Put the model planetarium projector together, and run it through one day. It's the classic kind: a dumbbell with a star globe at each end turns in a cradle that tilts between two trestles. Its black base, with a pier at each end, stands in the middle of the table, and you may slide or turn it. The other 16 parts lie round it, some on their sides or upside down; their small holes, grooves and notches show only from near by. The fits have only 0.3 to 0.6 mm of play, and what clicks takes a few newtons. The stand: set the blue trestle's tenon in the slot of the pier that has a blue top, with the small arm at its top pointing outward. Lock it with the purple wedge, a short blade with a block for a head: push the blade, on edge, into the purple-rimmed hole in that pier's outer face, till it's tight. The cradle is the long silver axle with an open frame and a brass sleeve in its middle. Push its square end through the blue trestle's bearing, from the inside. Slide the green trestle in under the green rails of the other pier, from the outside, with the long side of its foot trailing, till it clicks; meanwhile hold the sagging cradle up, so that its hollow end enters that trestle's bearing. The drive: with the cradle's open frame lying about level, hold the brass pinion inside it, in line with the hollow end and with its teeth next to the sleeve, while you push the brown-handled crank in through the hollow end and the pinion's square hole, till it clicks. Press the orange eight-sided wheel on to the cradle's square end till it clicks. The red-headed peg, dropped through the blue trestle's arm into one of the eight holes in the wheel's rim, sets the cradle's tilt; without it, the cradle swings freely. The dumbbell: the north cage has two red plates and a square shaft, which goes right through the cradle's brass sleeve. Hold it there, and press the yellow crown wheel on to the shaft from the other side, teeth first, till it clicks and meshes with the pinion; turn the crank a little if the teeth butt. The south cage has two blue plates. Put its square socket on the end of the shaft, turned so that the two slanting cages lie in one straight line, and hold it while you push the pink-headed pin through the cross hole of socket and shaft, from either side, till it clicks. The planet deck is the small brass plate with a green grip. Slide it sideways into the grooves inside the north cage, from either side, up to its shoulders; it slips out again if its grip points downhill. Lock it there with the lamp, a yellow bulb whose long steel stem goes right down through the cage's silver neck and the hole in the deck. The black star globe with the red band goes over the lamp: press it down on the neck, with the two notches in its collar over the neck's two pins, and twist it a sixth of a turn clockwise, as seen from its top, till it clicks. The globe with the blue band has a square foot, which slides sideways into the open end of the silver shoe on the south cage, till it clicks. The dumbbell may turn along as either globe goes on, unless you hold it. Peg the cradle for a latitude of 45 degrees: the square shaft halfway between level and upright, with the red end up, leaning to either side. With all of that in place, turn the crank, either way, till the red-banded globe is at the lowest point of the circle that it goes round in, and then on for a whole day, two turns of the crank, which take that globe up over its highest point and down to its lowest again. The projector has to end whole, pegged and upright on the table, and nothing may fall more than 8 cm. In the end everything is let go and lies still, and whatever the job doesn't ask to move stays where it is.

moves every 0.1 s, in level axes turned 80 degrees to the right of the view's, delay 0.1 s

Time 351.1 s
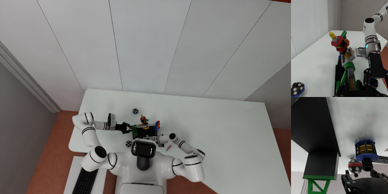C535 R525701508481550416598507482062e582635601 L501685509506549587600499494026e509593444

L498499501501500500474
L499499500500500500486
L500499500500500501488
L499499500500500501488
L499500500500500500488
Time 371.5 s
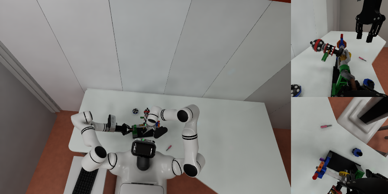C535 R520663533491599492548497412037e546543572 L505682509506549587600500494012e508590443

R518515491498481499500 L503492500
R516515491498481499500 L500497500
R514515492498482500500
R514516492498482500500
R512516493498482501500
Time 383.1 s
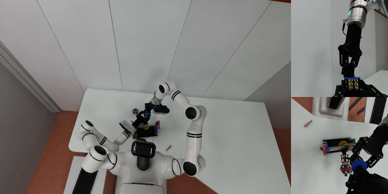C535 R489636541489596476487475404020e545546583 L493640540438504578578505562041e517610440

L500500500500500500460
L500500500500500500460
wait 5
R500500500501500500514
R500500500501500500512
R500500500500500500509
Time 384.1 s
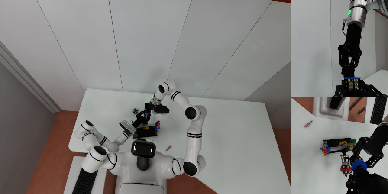C535 R489636541489597477487475404029e545546583 L493640540438504578578505562041e517610440

hold
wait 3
R501490502
R502481505
R502476505
R502477504
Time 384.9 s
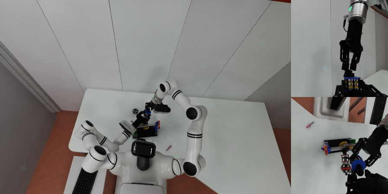C535 R490630543489597477487476404030e546544584 L493640540438504578578505562041e517610440

R502486501
R501495500
hold
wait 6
L515502497501501494490
L529505493503503489490
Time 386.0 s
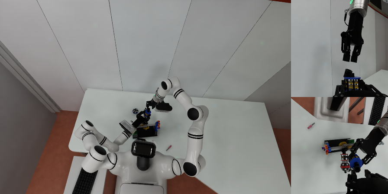C535 R490627544489597477487475404030e548543584 L495640540439505579579502561041e517610439

L528505493503503490490
L525510493503502488490
L529515493504503484490
L520511495502502490490
R507512506500505497491 L513510497502501492490
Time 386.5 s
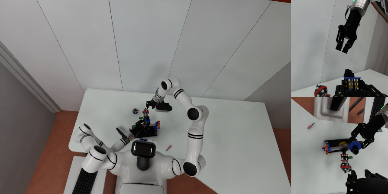C535 R490627544489597477487475404030e548543585 L508646537444514582580481557041e521612435

R515523512499510494491 L515514498503502488490
R515523515499510495494 L515516498502502489490
R513522515499509496500 L511515497501501490490
R515525516500508496500 L511517498501502489490
R517528518500509495500 L510519498502502489490
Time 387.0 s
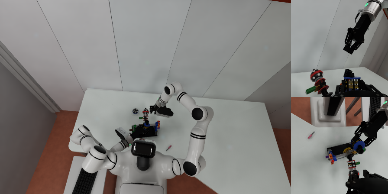C535 R498639550494597477470476408021e549543590 L515653536450521584575462554041e522613433

R509516511500505497500 L506512499501501494490e505502494
R509516511500505498500 L507512499500501494490e505503494
R513522513500507497500 L508517498501500490490
R518528518501507495500 L510521498501501488490
R509516511500504498500 L507513499501501493490
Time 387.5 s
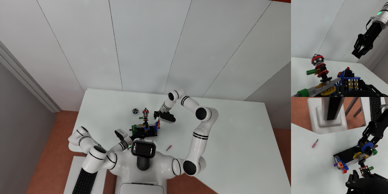C535 R506650556498597477458479412021e550545595 L518662535455527585568448552041e524613431

R510517511500505498500 L507513499500501494490
R513523514500507497500 L510518498501500490490
R518528518501507496500 L512523498501500488490
R509516511500504498500 L508513500500501493490
R510516510500504498500 L508513500500501494490
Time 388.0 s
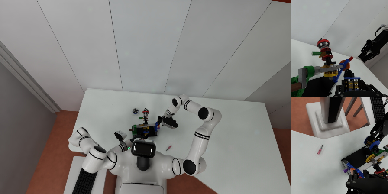C535 R512660562501597477450481416021e550547599 L522670534460532586560439551041e524614431

R513523513500506497500 L510518499501500490490
R519529518501507496500 L512522498501500488490
R511518510501505498500 L508512500500501494490
R512517509501504497500 L505512500500501494490
R514523513500506497500 L503516501500500489490
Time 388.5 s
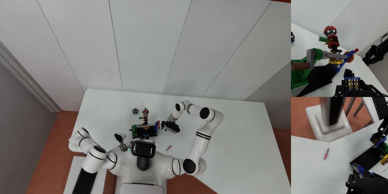C535 R518670568503597478441483421021e550551603 L525678533465537586549429550041e525615431

R520529517501507495500 L503519501500500489490
R512518510501504497500 L502510501500500494490e502502499
R512518509500504497500 L496508503500500495490
R515524513500507497500 L489510504500499492490
R520529517501508495500 L486512504499500492490
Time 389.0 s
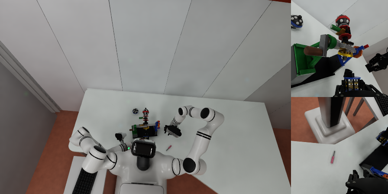C535 R526681575506597478432488427021e549557606 L524685534471542586536422551041e523614432

R512517509501504497500 L492506502500500496490
R512518509501505497500 L494499501
R514523512501508496500 L494495501
R518525515501508495500 L492494502500500499490
R512518509501505497500 L495496501
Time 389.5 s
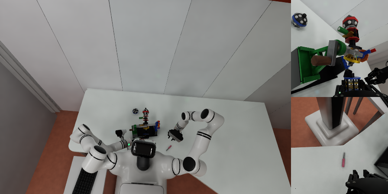C535 R533692581511597478424494435021e548564609 L519685535472544586533421551041e521611434

R510516506501504497500 L499498501
R507515504501504497500
R507515504501504498500
R506512503500503498500
R505510503500503498500
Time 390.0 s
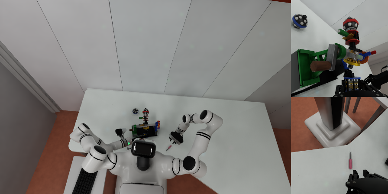C535 R537699583513597478420498440021e547569610 L519685534472544586532420551041e520610434

R504508501
R504507501501502499500
R503507502
R503507502501502499500
R503507502
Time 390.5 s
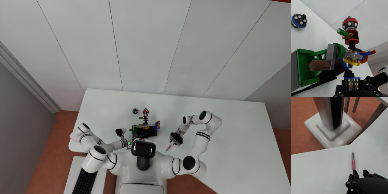C535 R538702583514597479418499443021e546572610 L519685535472544586533420551041e520610434

R502504501
R501502501
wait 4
R502510499
R503518497
R505519495499501499500
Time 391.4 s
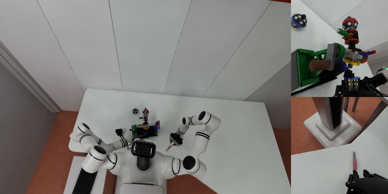C535 R539706583514597479417500444021e546576609 L519685535472544586533420551041e520610434

R504513497
R502510497
R501509496
R501508496
R501507497
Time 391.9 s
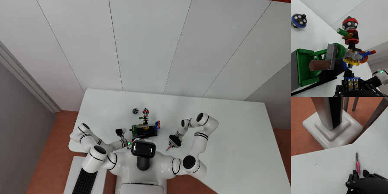C535 R540712582515597478417500445021e545581609 L519685535472544586533420551041e520610434

R501506498
R501506498
R501507498
R501505499
R501502499500499500479
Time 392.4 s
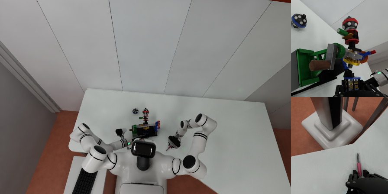C535 R540715581514597478417500445021e545584608 L519685535472544586533420551041e520610434

R500501500500499500479
R500500500500500500491
R500500500500500500492
R500500500500500500492
R500500500500500500492
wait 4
R500490500
R500480500
R493470497502505504492
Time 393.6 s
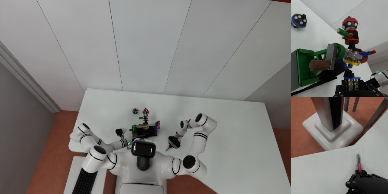C535 R541711581515596478417500444009e544579607 L519685535472544586533420551041e520610434

R489464493504511507492
R482464486504512509492
R477468482504513511492
R476470478504513511492
R476470476503513510492
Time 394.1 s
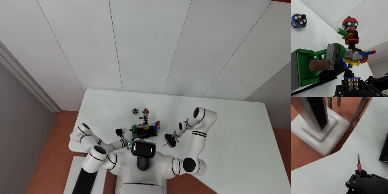C535 R534695574496599484406491467009e543561596 L519685535472544586533420551041e520610434

R475471473502513511492
R476473474502513511492
R477478476502512510492
R478482478501511509492
R486489485501507506492
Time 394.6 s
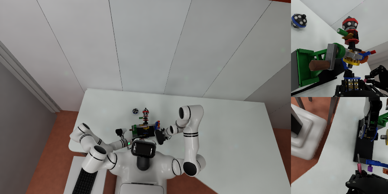C535 R522682562475596490404474491009e542550575 L519685535472544586533420551041e520610434

R487493486501507506492
R487494486500508507492
R488494487500506506492
R493497493500505503492
R493498493499506505492
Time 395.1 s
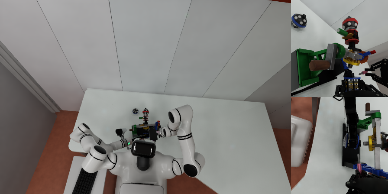C535 R516679556465593494406465503009e544549563 L519685535472544586533420551041e520610434

R492498493499509508492
R497500495500506505492
R497501499
R495502500
R494502501
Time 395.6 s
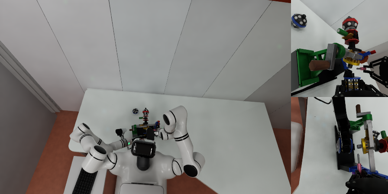C535 R512679554457590496410458511009e544551558 L519685535472544586533420551041e520610434

R495502501
R494502501
R496501501
hold
hold
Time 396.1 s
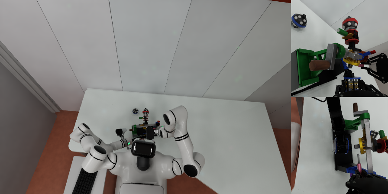C535 R510680554457590496410458511009e543551558 L519685535472544586533420551041e520610434

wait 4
L498498500501501499490
L497497500502502498490
L495497499
L496498499
L497498499
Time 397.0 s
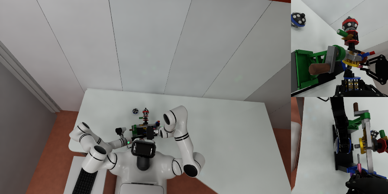C535 R510680554458591497410458511009e543551558 L518684535475543587532419549041e519609434

L498498500
L497498500
L497498500
L495497500
L494496500
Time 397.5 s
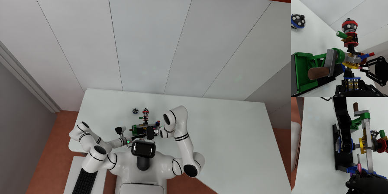C535 R510680554458591497410458511009e543551558 L517683535475543587532419549041e518607433

L494496500
L495496500
L494495500
L495496500
L498498500
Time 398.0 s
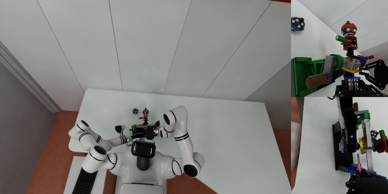C535 R510680554458591497410458511009e544551558 L515681535475543587532419549041e517605433

hold
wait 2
R500500497502501500492
R501499495503501500492
R502499493504501499492
R503499493504502499492
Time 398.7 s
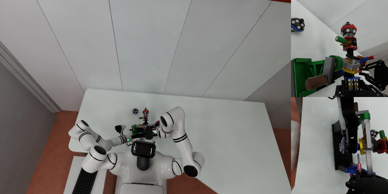C535 R510679553458591501410458511009e546551553 L515681535475543587532419549041e517605433

R501499494
R501501496
R500502497
R501502497
R501501497
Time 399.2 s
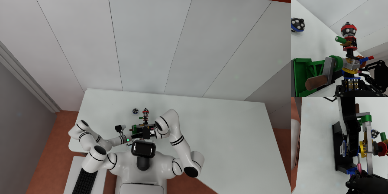C535 R510679551458591503410458511009e549550546 L515681535475543587532419549041e517605433

R501501496
R500501496
R500502496
R500501496
R500501496
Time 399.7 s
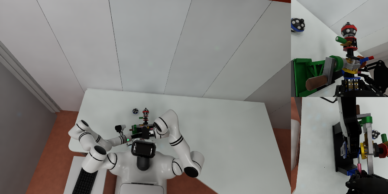C535 R510680550458591503410458511009e549551545 L514681535475543587532419549041e517605433

R500501496
R500500500
hold
hold
hold
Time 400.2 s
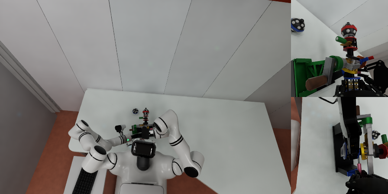C535 R510680550458591503410458511009e549551545 L514681535475543587532419549041e517605433

hold
R500501497
R499501495
R499501495
R499501495
R499502494
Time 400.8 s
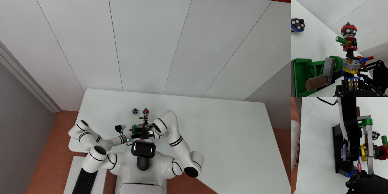C535 R510680549458591503410458511009e550551543 L514681535475543587532419549041e517605433

R499502493
R499502493
R499502494
R499501494
R499501495
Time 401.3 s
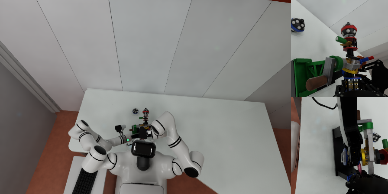C535 R509681546458591503410458511009e551552541 L514681535475543587532419549041e517605433

R499501496
R499501497
R500501496
R500501496
R499501497
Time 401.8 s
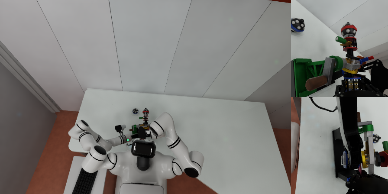C535 R509681544458591503410458511009e552552540 L514681535475543587532419549041e517605433

R500501497
R500501498
R500501498
R500500498
R500500498
R500501498
R500501498
R500500498
R500500498
R499500497
R499500497
R499500497
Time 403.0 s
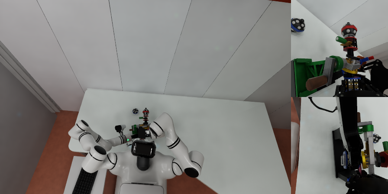C535 R509681544458591503410458511009e552553539 L514681535475543587532419549041e517605433

R499501497
R499500497
R499500497
R499500497
R499500497
R499500497
R499500497
R499500497
R499500497 L500500500500500500514
R499500497 L500500500500500500510
R499500497 L499500500500500500508
R499500497 L498503498
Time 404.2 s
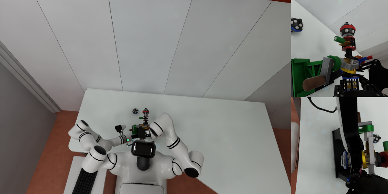C535 R509681544458591504410458511009e552553539 L515680535475542587533419548050e517605433

R500500497 L498503498
R500500497 L498502499
R500500497 L501498491
R500500498 L504494484
L505493473499499500511
L504493466499498500511
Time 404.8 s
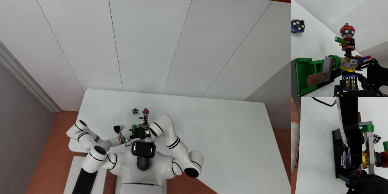C535 R509681544458591503410458511009e552553539 L516678530475542587532419549054e518602429

L503494466500498500507
L499497466500497500500
L495499464499497501500
L494501462499497501500
L495501474
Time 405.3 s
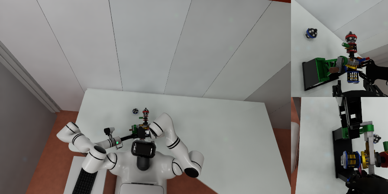C535 R509681544458591503410458511009e552553539 L516676512471542586530419550061e522596420

L491503476497498501500
L485504472497497502500
L481507466496497502500e507488489
L489505478497499501500
L483506483494499503500
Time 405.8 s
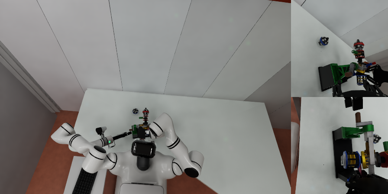C535 R509681544458591503410458511009e552553539 L510678500467545583530422555061e523591416

L476509482491500505500
L469510479490499506500
L468512486487500507500
L466513492485501508500
L477506497491501505500
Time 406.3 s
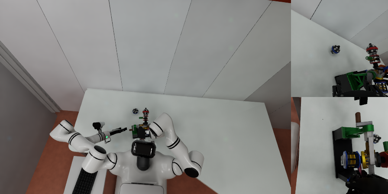C535 R509681544458591503410458511009e552553539 L495684493462557572539439569061e521586418

L480507500490501505500
L474512502485502508500
L471510509485502508500
L475511511485502507500
L475511517487501507500
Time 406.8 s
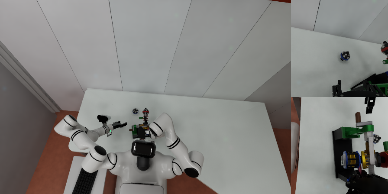C535 R509681544458591503410458511009e552553539 L481689495455568558550465579061e515584426

L475513519488501507500
L479509516492501505500e487505530
L481508519493501505500e490507529
L479511522492501506500
L480510526493501506500
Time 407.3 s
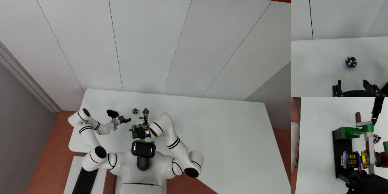C535 R509681544458591503410458511009e552553539 L470694505448571547554485583061e508586443

L486507517495501504500
L490505514496501503500
L490506513496500503500
L492505514497500503500
L494505511498500502500
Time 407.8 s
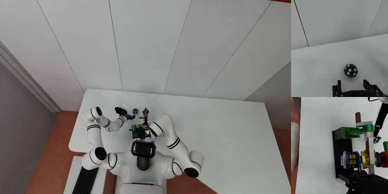C535 R509681544458591503410458511009e552553539 L464697513444571542556495583061e506588458

L495504508498500502500
L496503506
L496502505498501501500
L495502504
L496503505498500501500
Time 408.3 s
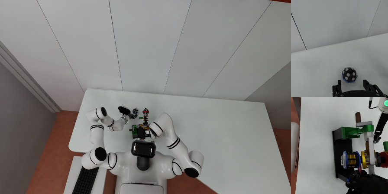C535 R509681544458591503410458511009e552553539 L461698517443571541557498582061e506590464

L496503504e502500516
L498502503
hold
hold
hold
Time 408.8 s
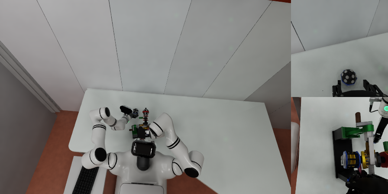C535 R509681544458591503410458511009e552553539 L460699518442571540556500583061e506590468

hold
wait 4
L494507504
L490512507
L492514507500500501500
L495511506
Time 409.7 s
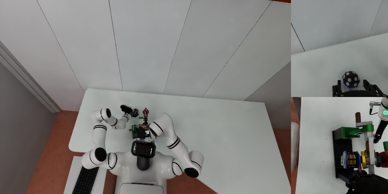C535 R509681544458591503410458511009e552553539 L456702520441570540556501583061e507593469

L497509505
L496507505
L496506504
L497506504
L498505503
